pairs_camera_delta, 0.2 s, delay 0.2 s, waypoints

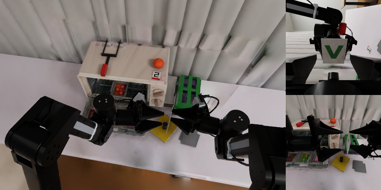R 106 72 644, -96 -24 16, 0 -54 -84, 59. L 55 82 636, 100 4 -3, 0 55 84, 74. Camera 793, 0 -53 -84

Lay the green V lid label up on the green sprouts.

R: position x=+0 y=+0 z=+0 rotation rx=+0.0 ry=+0.3 rz=+0.4 grip=-6 | L: position x=+4 y=+0 z=+0 rotation rx=+0.0 ry=+0.0 rz=-0.2 grip=+1
